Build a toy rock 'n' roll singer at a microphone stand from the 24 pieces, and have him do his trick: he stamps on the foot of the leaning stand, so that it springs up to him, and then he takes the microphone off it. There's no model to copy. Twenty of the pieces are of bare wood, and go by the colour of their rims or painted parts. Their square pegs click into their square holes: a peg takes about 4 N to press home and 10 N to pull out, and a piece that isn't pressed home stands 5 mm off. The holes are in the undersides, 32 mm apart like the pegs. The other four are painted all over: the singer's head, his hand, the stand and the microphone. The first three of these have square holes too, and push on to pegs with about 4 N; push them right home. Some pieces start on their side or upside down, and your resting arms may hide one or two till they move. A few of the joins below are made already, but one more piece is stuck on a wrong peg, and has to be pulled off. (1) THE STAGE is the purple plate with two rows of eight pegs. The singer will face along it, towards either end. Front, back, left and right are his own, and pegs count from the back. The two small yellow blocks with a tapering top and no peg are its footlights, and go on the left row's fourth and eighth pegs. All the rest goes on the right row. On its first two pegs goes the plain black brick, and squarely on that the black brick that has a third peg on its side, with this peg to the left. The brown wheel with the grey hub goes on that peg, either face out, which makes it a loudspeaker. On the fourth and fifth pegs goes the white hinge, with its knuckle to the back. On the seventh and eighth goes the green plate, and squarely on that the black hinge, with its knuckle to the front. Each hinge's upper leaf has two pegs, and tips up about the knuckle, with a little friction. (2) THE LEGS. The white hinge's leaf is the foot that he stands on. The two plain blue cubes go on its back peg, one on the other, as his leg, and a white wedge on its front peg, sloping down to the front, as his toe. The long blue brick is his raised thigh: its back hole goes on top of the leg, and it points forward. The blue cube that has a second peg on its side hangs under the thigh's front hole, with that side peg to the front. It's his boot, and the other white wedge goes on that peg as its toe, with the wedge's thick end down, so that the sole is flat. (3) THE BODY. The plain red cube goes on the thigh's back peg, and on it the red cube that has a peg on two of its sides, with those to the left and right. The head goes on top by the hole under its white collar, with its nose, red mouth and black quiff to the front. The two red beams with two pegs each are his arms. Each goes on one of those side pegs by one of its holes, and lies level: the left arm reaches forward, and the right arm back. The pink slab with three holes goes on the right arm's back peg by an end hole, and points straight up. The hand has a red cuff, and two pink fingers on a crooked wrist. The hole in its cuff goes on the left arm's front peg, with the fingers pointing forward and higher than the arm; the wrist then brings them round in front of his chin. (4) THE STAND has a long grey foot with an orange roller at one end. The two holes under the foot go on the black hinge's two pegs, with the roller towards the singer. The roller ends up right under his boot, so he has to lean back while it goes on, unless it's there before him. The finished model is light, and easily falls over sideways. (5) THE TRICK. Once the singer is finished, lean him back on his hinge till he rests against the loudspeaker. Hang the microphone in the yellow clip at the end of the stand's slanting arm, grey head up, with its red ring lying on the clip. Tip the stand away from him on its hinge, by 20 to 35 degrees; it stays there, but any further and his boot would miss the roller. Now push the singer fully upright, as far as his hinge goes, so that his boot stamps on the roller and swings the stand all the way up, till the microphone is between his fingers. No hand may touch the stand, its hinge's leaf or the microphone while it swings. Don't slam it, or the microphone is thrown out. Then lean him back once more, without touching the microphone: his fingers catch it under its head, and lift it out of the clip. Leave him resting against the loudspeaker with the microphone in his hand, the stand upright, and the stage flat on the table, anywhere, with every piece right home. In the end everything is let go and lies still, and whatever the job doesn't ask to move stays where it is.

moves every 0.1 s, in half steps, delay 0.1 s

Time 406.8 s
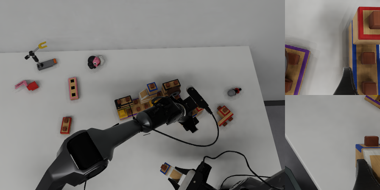C565 R530679270441563551554484582031 L551702325543586527553500415054

R498492506 L494506506
R498492506 L494506506
R500492506 L494506506
R500494504 L494506506
R500496502 L494506506
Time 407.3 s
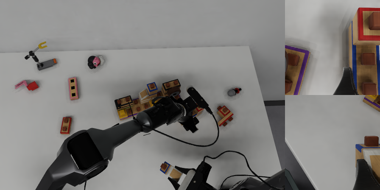C565 R530679271441561553555482582031 L551702326543586527553500415054

L494506506
L494506506
L494506506
L492508506
L492508506
L492508506
L493522514500496504500
L495534524500496506500
L499544528502496506500
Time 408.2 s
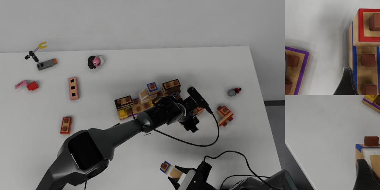C565 R529678271441561553555482582031 L552703326543586527554500416054

L499546528502496506500
L495534524502496506500
L495528522502496506500
L495524522
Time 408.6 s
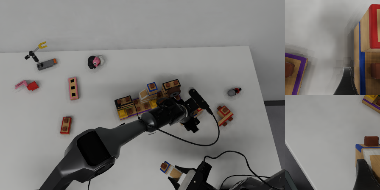C565 R529678271441561553555482582031 L554709328542587528554501416054

L495524520
L493524520
L489518517
L487510515
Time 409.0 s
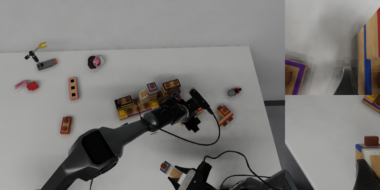C565 R529678271441561553555482582031 L555712329541587528554501416054

L487506513
L492502508
L496500504500500502500
L498498502
L496500502
L494502502
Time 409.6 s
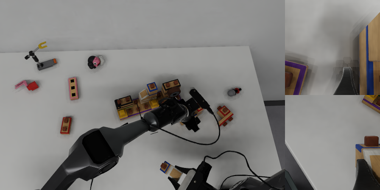C565 R529678271441561553555482582031 L555712329542586528555501416054

L494504502
L494502502
L494502502
L494502502
L494504502
L494504502
L494504502
L494504502
L492504502
L492504502
L492504502
L492504502
L492504502500502504465
L492504502500502504465
L492504502500500504479
